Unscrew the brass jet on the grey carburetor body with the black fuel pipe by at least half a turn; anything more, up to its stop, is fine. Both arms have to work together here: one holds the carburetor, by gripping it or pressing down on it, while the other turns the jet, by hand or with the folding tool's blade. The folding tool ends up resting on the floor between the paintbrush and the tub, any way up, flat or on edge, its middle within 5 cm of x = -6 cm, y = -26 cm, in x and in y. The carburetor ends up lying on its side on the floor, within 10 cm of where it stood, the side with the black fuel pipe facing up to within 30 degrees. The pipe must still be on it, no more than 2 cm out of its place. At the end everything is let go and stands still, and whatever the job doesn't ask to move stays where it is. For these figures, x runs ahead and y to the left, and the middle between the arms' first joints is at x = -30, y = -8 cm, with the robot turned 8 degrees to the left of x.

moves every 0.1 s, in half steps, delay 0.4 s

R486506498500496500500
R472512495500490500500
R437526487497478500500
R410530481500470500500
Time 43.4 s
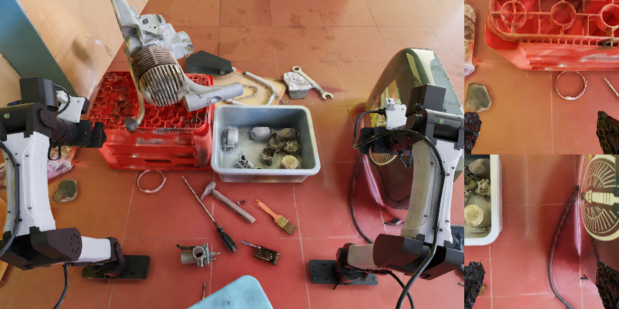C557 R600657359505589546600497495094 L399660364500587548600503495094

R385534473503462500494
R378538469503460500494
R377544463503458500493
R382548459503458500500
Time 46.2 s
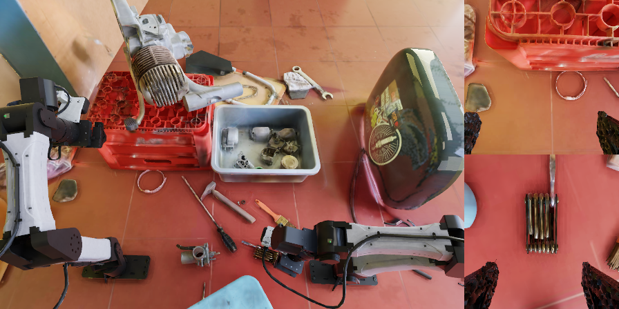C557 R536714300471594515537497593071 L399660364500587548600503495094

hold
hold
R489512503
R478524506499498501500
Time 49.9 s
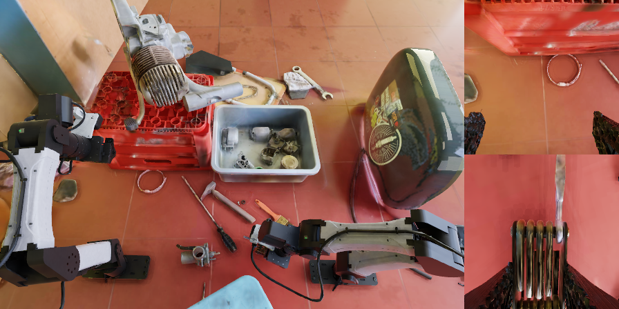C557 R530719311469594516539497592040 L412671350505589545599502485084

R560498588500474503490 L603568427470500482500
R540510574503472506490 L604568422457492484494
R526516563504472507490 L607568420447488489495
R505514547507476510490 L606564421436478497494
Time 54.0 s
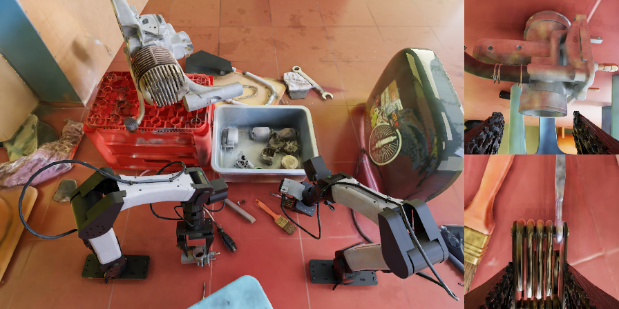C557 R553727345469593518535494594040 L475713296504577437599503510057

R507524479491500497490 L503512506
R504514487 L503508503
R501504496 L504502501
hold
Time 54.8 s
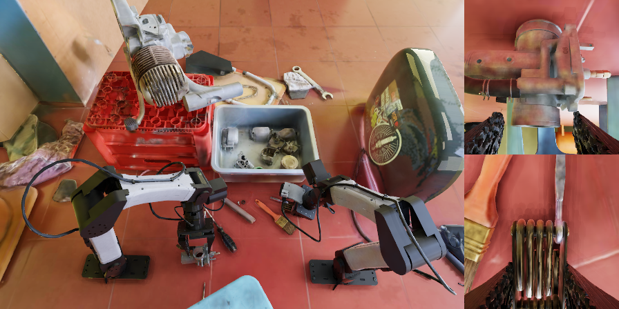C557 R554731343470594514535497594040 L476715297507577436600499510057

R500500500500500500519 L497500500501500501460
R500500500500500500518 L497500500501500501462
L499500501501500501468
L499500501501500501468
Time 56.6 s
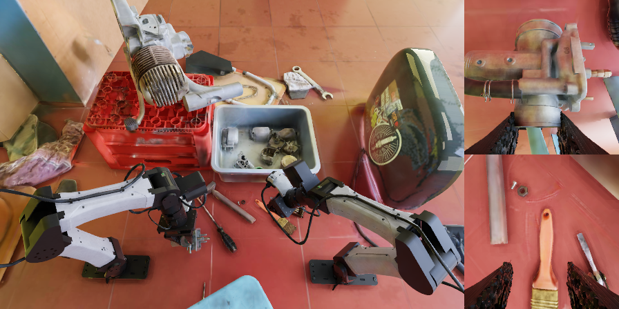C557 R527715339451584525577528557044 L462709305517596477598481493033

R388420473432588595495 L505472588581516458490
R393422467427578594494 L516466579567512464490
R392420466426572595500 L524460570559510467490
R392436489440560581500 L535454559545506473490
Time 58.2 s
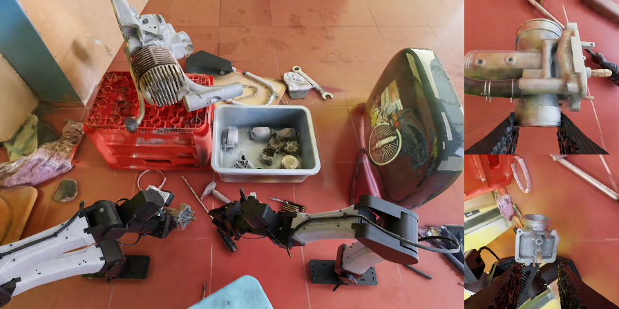C557 R485705326417547531529583452033 L454713320541587528588470463033

R499496501 L504490501
L503494500
hold
hold
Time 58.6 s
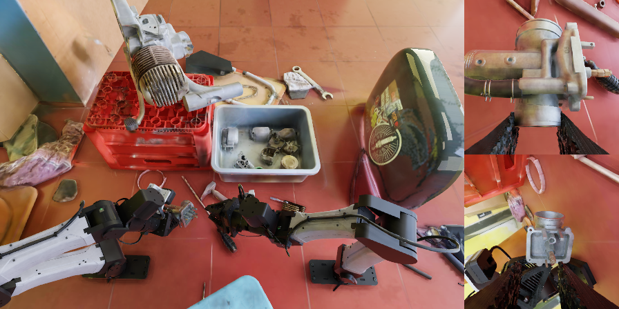C557 R483701328416542535523585453033 L455711321544585529587468462033

hold
R487508488501496501500
R474514478503494503500
R458520477503494503500
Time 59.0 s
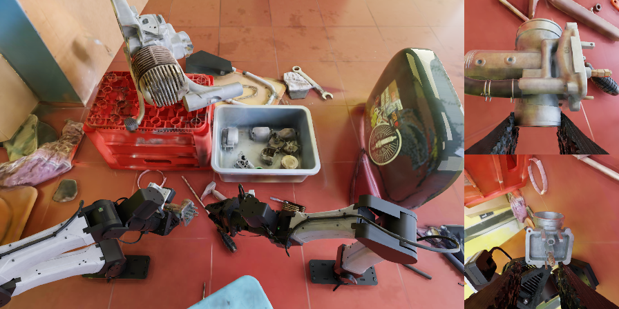C557 R483700328416541536522585453033 L456710321544585530587468462033

R452518484504494504500
R456506500503498506500
R468500508503500506500
R482496508
R493496504
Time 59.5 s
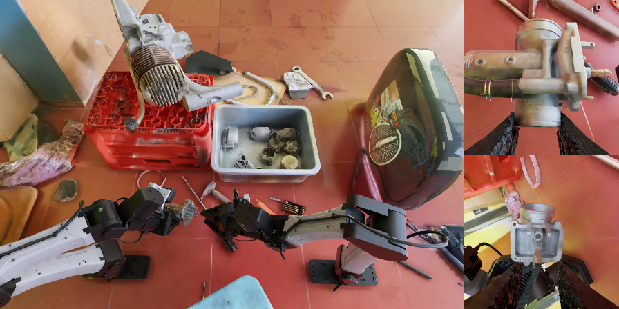C557 R477705324415542532525585454033 L456710321544585530587468462033

hold
hold
hold
hold
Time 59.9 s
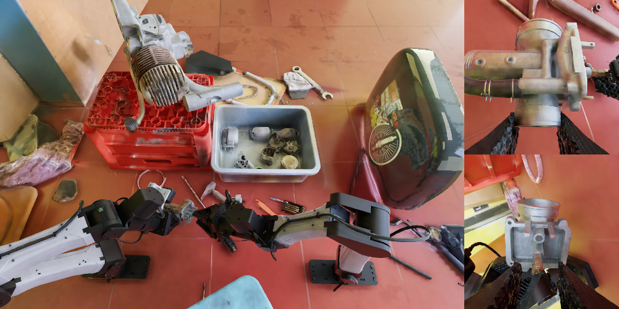C557 R473705325414540532523586455033 L456710321544585530587468462033

hold
hold
R501504501
R501504501
R501504501
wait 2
R503502500500500500468
R503502500500500500468
R503502500501500499489
R503502500500500500495
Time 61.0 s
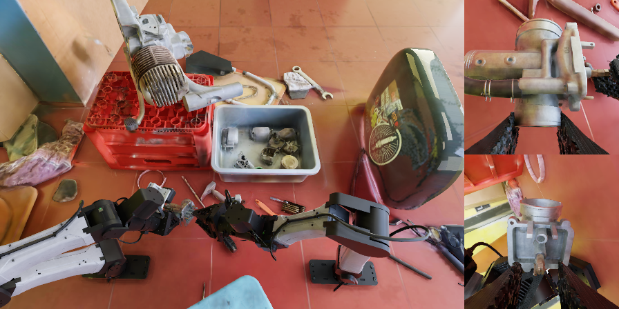C557 R473705325414539533523587455022 L456710321544584530587468462033

R503502500500500500495
R503502500500500500495
R503502500514494494495
R503502500529488489495
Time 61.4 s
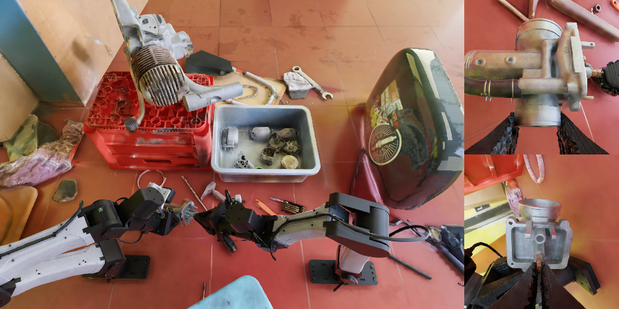C557 R473705325414540533523587455006 L456710321544584530587468462033

R501502499562476476495
R501502499588464465495
R501502499615452455495
R501502499633446447495
R501502499643440443495
R501502496651436440495
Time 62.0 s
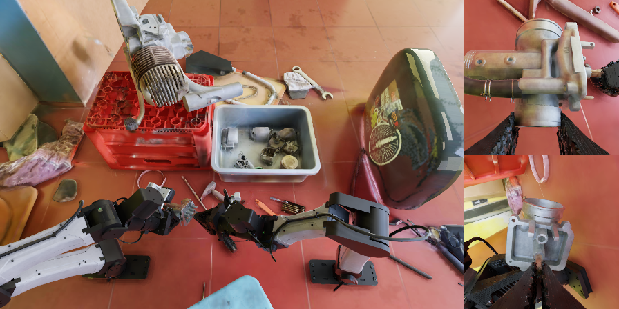C557 R473705325415539534532591475006 L456710322545584531587467463033

R501500496655434438495 L499504499
R500498494655434438495 L499504499
R498498496654434440495
R498496493657432440495
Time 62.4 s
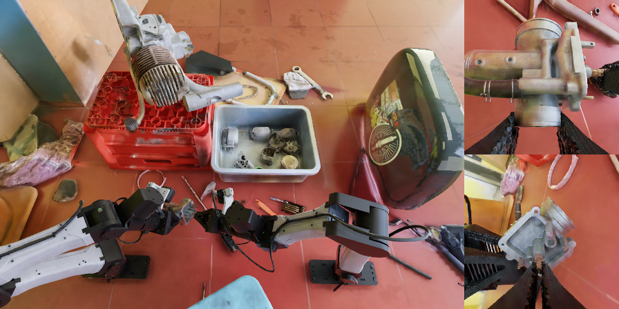C557 R474705326416539537554569549006 L456710322545584531587467463033

R497496492657430440495
R497496492655430438495
R496496490654430440495
R495496487654430440495
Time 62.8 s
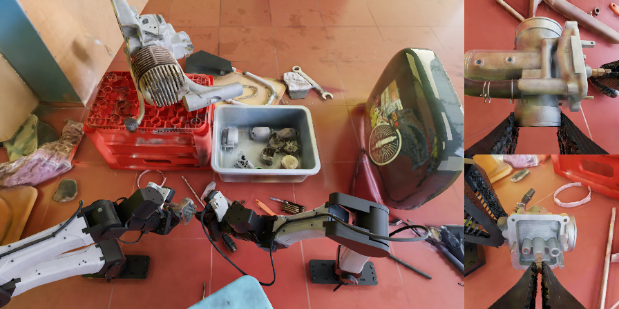C557 R474705327416538539546510588006 L456710322545584531587468463033

R494498486653428438495
R495498485653428438495
R494500483643432440495
R495502482634434443495
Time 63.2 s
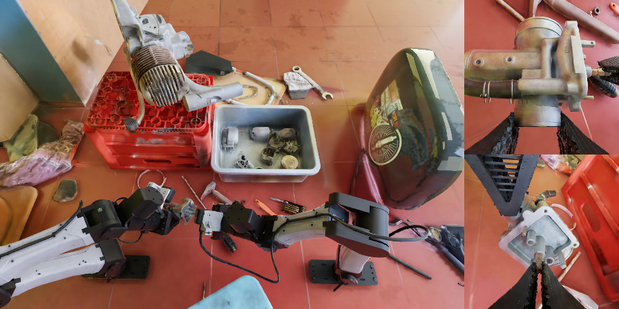C557 R474704328416535541510437577006 L456710322545584531587467463033

R494504480608444453495
R495506479585454463495
R497506480555466475495
R497508480531474482495
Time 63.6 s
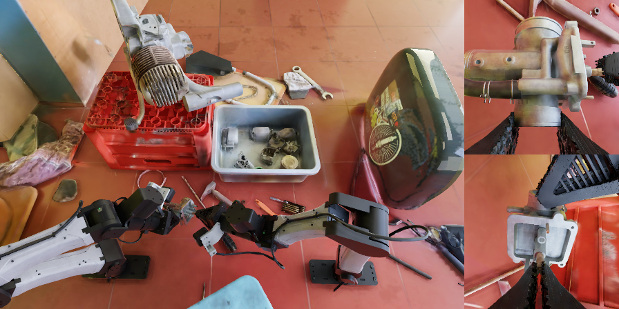C557 R474704328415533540471406517006 L456710322545584531587467463033

R497508480515482490515
R498508479507484493515
R505506477501488496512
R512502476497490497500
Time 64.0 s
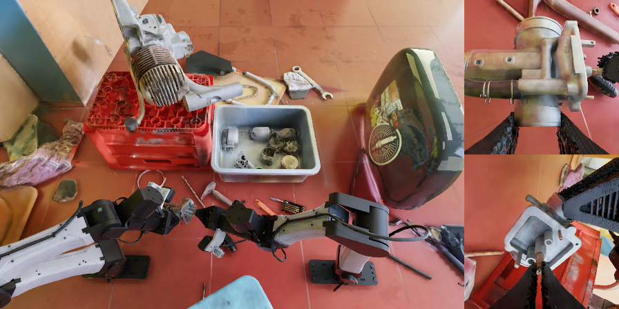C557 R473703328414533539458411481006 L456710322545584531587467463033

R523498475497492497500
R529486472496492499500 L503498503
R523480475496494502500 L503498503
R514486480496494502500 L503498503
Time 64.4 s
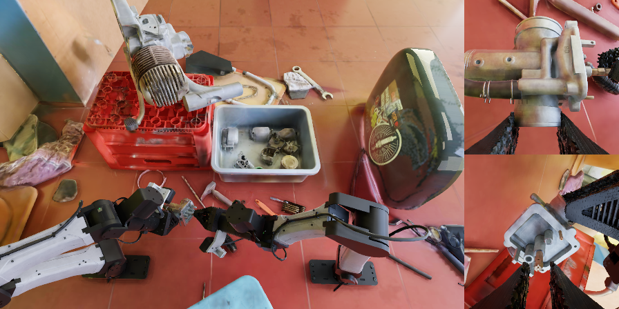C557 R474704327414534537456414475020 L455710321544585530587469461033

R508498483496494499500 L503498503
R507502484494496497500 L503498503
R507500484494496497500 L503498503
R507500484494496497500 L503498503
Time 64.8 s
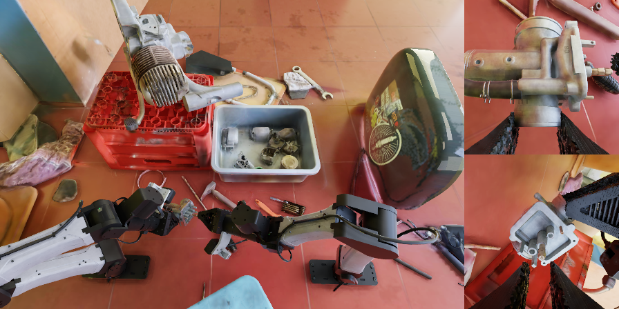C557 R477702325413533536457414474020 L455710321544585530587468461033

R507500487493496499500 L503498503
R504500490 L501498501
R501502496 L501498501
L503498500
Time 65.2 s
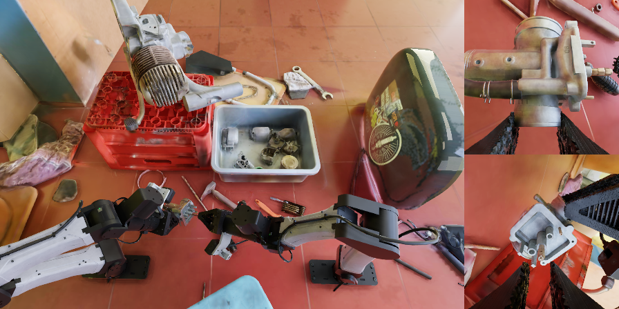C557 R477702324413534535456414474020 L455710321544585530587468463033

hold
hold
hold
hold
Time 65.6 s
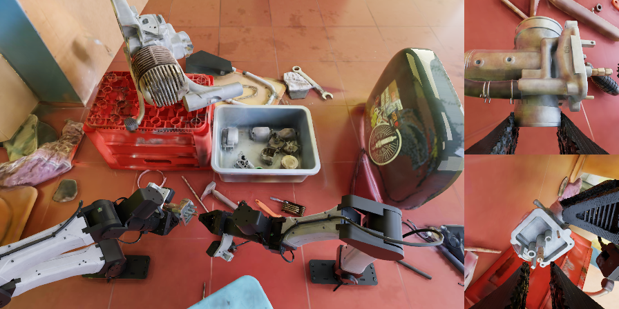C557 R477703323412535533456414475020 L455710321544585530587468463033

hold
hold
hold
hold
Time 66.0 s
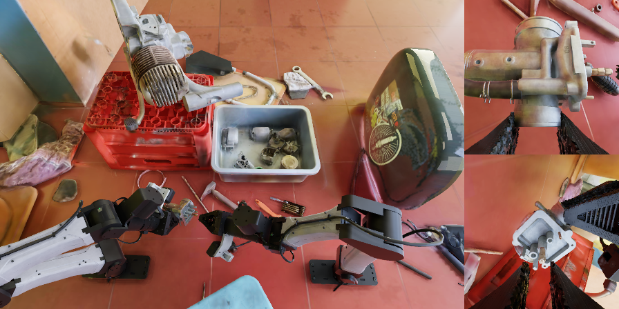C557 R477703323412535533456414476020 L456710321545584530587467463033

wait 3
R511490505501500501509 L502506486504500501490
R523482511501500501509 L506510470506500503490
R541470517503500500520 L513526437513500507490
R554470524501500496516 L509538421520496508490
R551480521501500493514 L507548421524488509490
R543496513500498492507 L501552441527476506490
R526518502500496489500 L495558473528468505490
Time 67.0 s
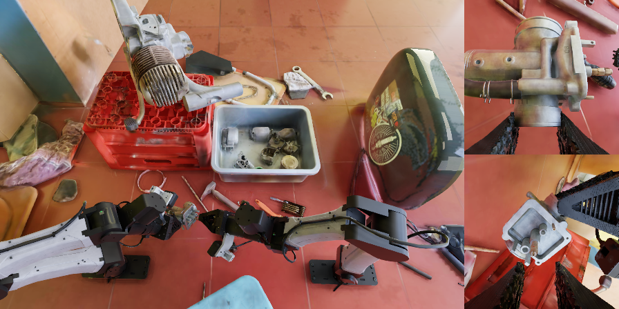C557 R480698324411532533459412475036 L459711315546584529584469456033

R516530501498496487500 L493560490527468501490
R508528500500498489500 L489552514523472497490
R507522501501498490500 L491544527520476494490
R506520503501498493500 L490534534518482495490
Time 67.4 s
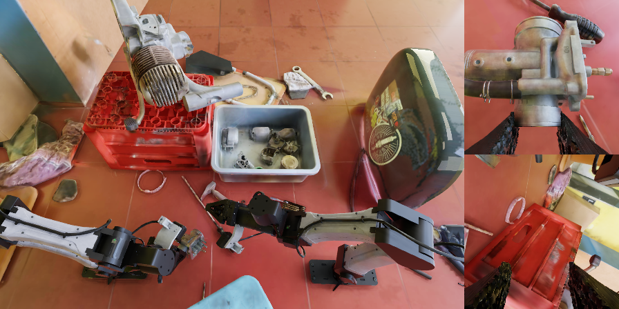C557 R486692327411531534460412476050 L462721295542585532582479447033

R506516503503498494500 L485530533517488500490
R504514504 L484516532518492501490
R503512503 L477514530517494505490
R501508501 L472512532517494511490
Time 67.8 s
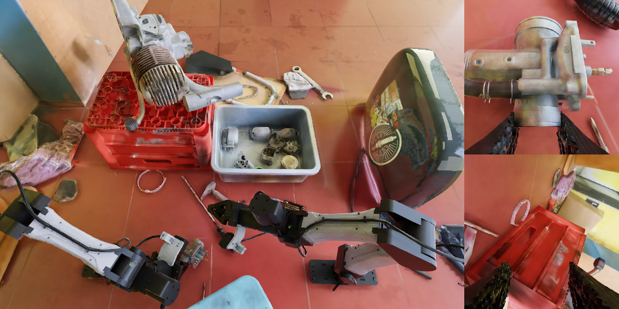C557 R487693326411533533459412476050 L463728294542583537586478453033

R500506500 L470514532517496511490
R499506501 L470514532517496511490
R499504501 L468514530516496512490
R499504501 L470512529516496512490
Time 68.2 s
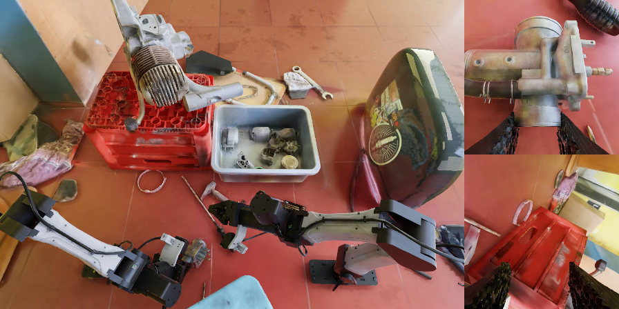C557 R487694327412533533458413475050 L465728294545581538585474455033

R499504501 L474510522512496511490
L478508518509498511490
L480506512504500510490
L486504506503500508490
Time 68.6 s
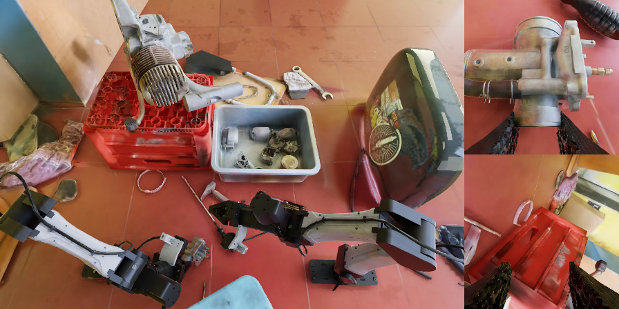C557 R487694327412534533457413474050 L464729296544579542586476455033

L489504503502500507490
L489504503502500507490
L492504503
L492504500
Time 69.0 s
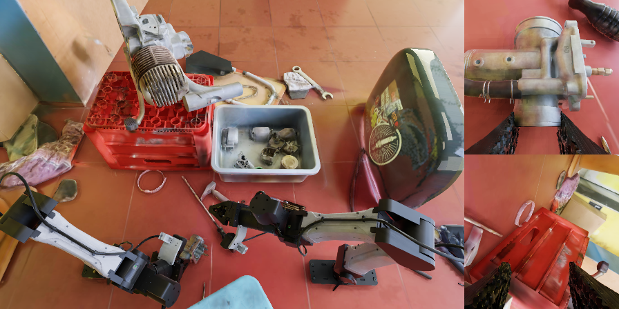C557 R487695327412534533457413475050 L463729297543579544587479455033

L493504499
L494504497
L497504497
L497504497
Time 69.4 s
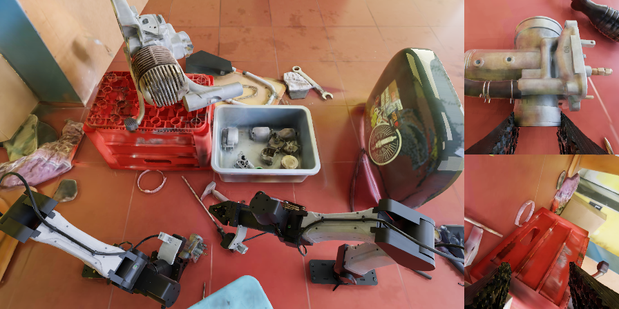C557 R487695327412534533457413475050 L462729298542579545587480455033

L497504497
L498502496
L498502496
L498502496
L498502496
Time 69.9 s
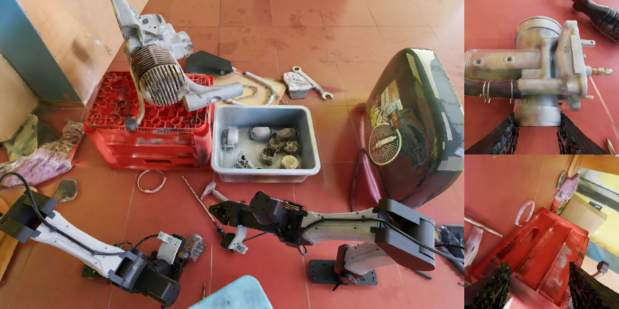C557 R487695327412534533457413475050 L462729298541579546587481455033

L500502497
L500502497
L500502494497502500520
L500502497497502500520
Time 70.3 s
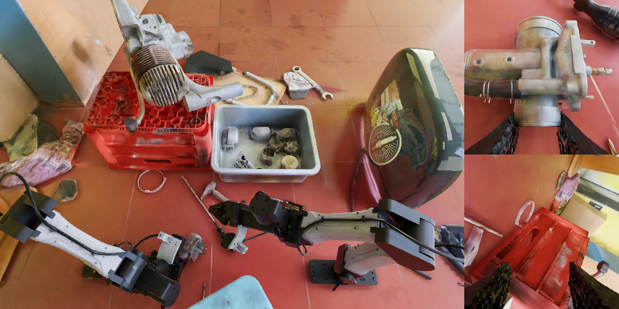C557 R487695327412534533457413475050 L462729298541579546587481455033

L500502497500502500518
L508496500501500493500
L513494501503500491500
L514494502503498491500
L513494501503498491500
L510484498501500493500
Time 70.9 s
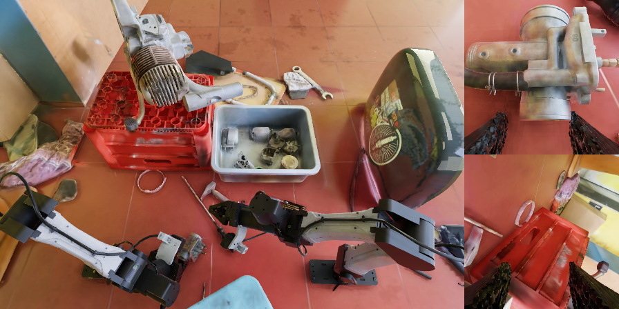C557 R487695327412534533457413475050 L460731298538581544588484454052

L506476497501498493500
L501456490501498493500
L497434486500498492500
L497412486498498493500
L491404495501496496500
L486420503503494500500
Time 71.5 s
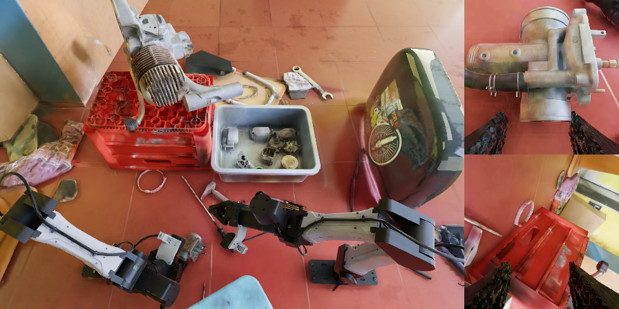C557 R487695327412534533457413475050 L460729297539581545587484453052

L482438508504494504500
L482462510504494504500
L487474507
L493482504
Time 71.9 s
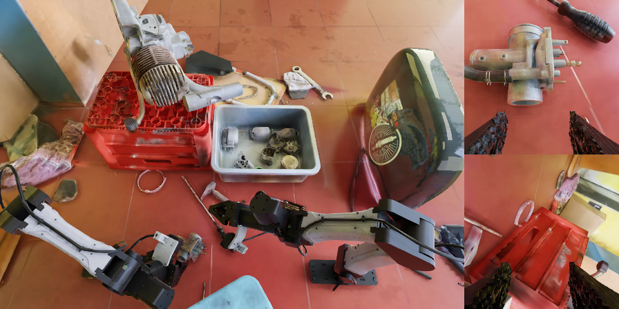C557 R487695327412534533457413475050 L461717294542580543586480453052

L497482503
L500480500
L500480500
L503484500
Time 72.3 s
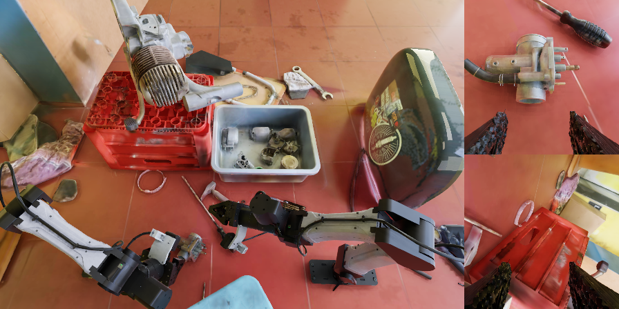C557 R487695327412534533457413475050 L459715295539580545587484454052

L501490501
L499496501
hold
hold
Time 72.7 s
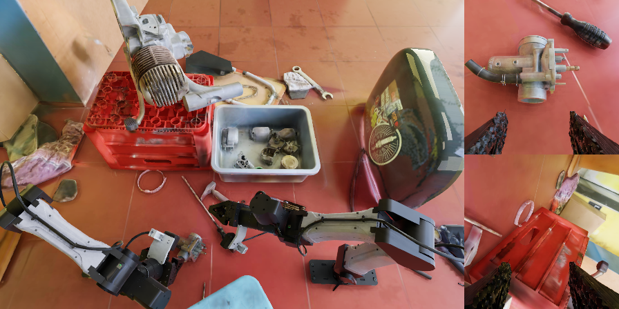C557 R487695327412534533457413475050 L459713295540580545587482455052

hold
hold
hold
hold
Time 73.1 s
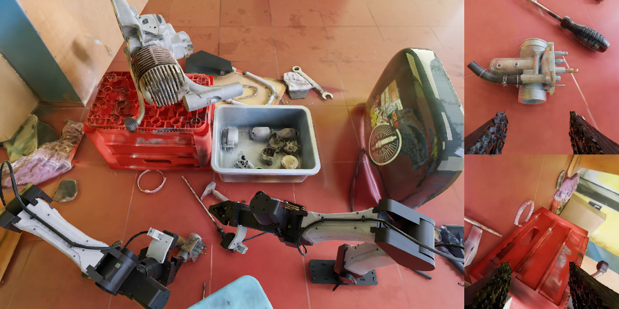C557 R487695327412534533457413475050 L459713295540580546588482455052

hold
hold
hold
hold
